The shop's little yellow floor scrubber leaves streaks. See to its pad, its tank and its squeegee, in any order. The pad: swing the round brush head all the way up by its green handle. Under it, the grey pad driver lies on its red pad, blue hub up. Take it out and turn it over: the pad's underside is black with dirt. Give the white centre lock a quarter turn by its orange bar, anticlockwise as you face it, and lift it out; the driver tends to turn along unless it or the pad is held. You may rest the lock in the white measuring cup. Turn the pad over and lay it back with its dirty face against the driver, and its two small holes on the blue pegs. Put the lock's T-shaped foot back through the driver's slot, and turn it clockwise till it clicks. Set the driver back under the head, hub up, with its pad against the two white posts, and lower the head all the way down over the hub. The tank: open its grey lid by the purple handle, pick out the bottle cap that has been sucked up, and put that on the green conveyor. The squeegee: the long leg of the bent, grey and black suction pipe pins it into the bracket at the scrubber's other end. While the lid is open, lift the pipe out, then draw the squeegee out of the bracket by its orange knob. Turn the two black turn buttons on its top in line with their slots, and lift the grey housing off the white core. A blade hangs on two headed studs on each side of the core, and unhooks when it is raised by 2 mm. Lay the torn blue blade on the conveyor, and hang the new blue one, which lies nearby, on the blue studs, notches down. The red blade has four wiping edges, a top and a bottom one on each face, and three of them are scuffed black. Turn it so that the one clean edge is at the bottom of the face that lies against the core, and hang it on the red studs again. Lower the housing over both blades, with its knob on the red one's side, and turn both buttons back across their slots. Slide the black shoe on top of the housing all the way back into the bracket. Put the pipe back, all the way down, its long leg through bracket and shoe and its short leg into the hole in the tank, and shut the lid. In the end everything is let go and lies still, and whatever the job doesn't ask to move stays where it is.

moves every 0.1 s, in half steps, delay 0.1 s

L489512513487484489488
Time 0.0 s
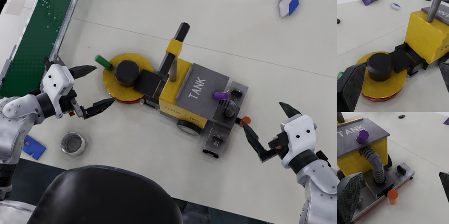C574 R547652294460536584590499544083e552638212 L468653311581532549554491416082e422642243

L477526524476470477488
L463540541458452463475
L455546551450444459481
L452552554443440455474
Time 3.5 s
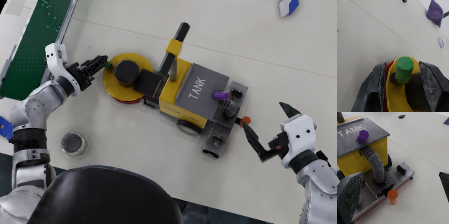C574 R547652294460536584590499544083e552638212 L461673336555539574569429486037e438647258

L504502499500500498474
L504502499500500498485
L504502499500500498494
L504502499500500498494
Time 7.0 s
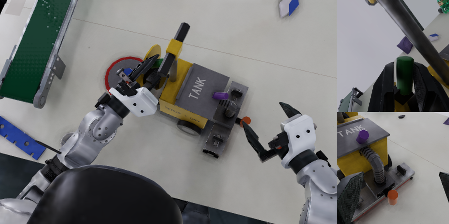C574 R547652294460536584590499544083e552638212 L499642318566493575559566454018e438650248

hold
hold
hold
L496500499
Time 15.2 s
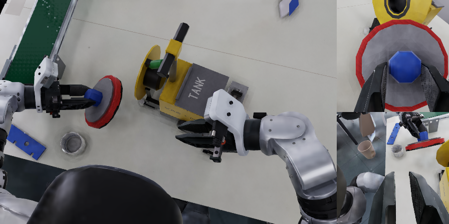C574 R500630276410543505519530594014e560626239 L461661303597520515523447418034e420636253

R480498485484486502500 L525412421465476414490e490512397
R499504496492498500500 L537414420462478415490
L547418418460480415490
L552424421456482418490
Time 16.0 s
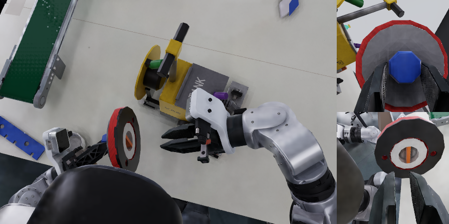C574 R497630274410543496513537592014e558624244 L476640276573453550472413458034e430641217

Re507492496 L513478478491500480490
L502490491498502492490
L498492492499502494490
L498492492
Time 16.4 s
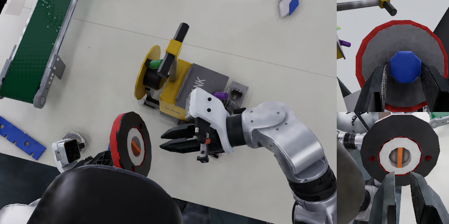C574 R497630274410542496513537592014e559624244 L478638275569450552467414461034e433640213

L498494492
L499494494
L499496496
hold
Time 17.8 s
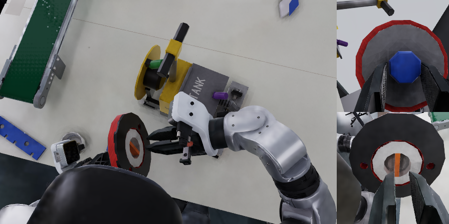C574 R490633274409541497513536592014e555628246 L478637274569449552465414462034e433639213

R482512494
R484512494
R482512494e497502503
R484512494e499500502
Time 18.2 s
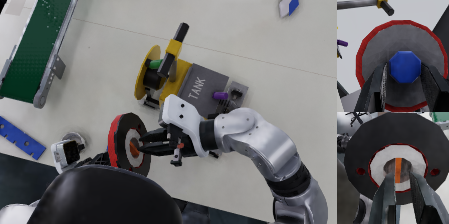C574 R487634273409541497513535593014e553630247 L478637274569449552465414462034e433639213

R482510492
R481508497
R484504496
R491502496
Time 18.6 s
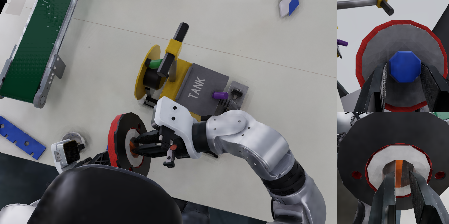C574 R484636273409542497513536592014e553630248 L478637274569449552465414462034e433639213

R497500497
R497500495498498500486
R497500497498498500486
R498502499500498500494
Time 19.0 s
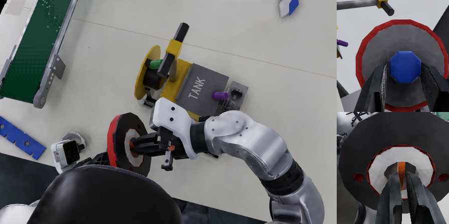C574 R484636273409541496512536592006e552631248 L478637274569449552465414462034e433639213

R500502498500498500494
R500502498500500500494
hold
hold
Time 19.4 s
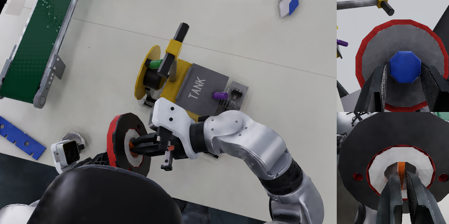C574 R483636273409541496512536592006e552630248 L478637274569449552465414462034e433639213

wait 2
R500500500513494501495
R500500500527488501495
R500500500552476503495
R500500498569470503495
R498502499580464504495
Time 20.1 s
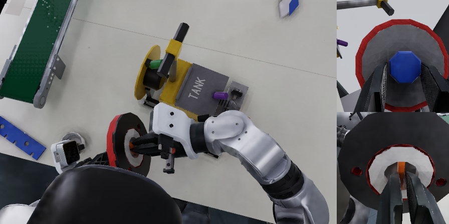C574 R484636273409541496502513599006e554630246 L478637274569449552465414462034e433639213

R498502499582462504495
R498502499583462503495
R500502498581464502495
R502502500581464502495
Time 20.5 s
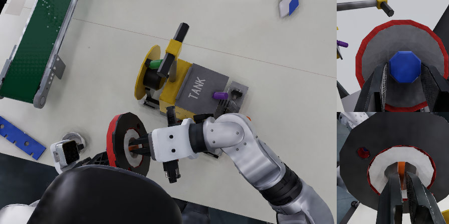C574 R483636273408540496481466592006e555631243 L478637274568449552466415461034e433639213

R502502500581464502494
R501504498582462504494
R501504498582462504494
R502506500567470503494
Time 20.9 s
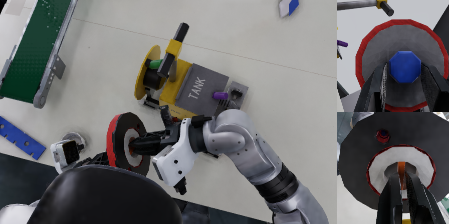C574 R483636273408539496466427560006e553633243 L478637274568449552466414461034e433639213

R504506499552476501494
R502504500529486499494
R502504500514494498494
R502504500
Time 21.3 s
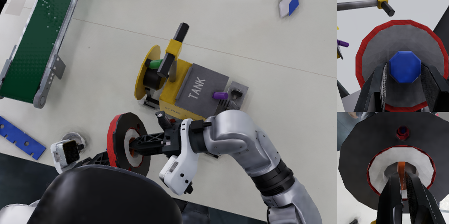C574 R483636273408539495462416539006e552634243 L478637274569449552466414461034e433639213

hold
hold
hold
hold
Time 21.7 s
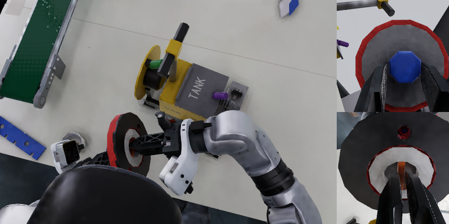C574 R483636273408539496462416538006e552634243 L478637274569449552466414462034e433639213

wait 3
R515496500
R529490501
R542488502500500498494
R547486505499502496494 L497500503
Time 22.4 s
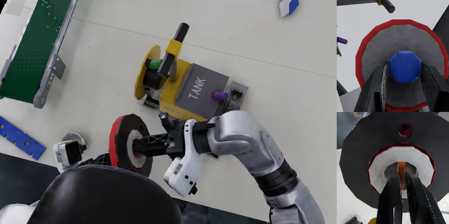C574 R486636273408540495461415537006e553633242 L479637273569449551464414463034e433640213

R562526501503508479494 L495500503
R567552489509510469494 L499504502
R579590480515512455494 L500506502
R581604471520510449495 L500504502
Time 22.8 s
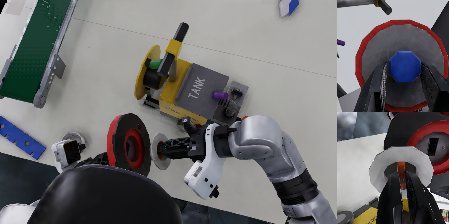C574 R498644272416554500450423540006e558631236 L478637273568448551464415461034e433640213

R586614472522510449495 L500504500
R587614476522510449495
R586610490522508451495
R589606500521508451495
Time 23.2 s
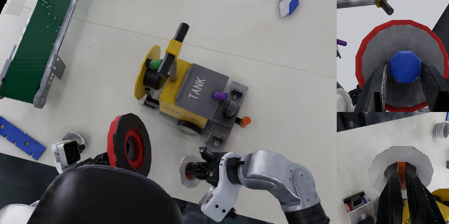C574 R515668265441580511429441538006e559632222 L478637274568448552465415462034e433639213

R564586508516506467495
R541570508509504479495
R520556507506502490495
R509550502
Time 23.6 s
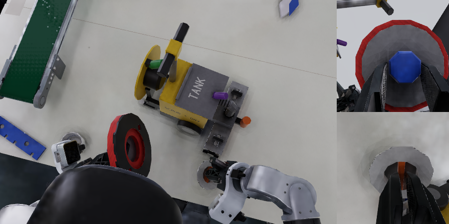C574 R524683266455587518421452537006e556635218 L478637274568448552465415462034e433639213

R502530500
R498512500
R501504498
R499504496
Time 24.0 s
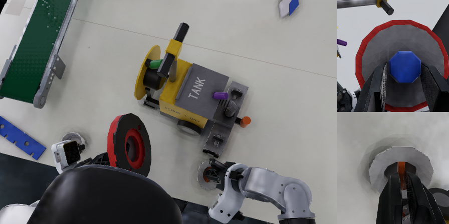C574 R524685266454587520421450536006e555637218 L478637274568449552465415462034e433639213

R499504496
R501504496
R501504496
R499504496
R501504496498500500514
R501504496498500500509
R497502497498500500505
R494498500
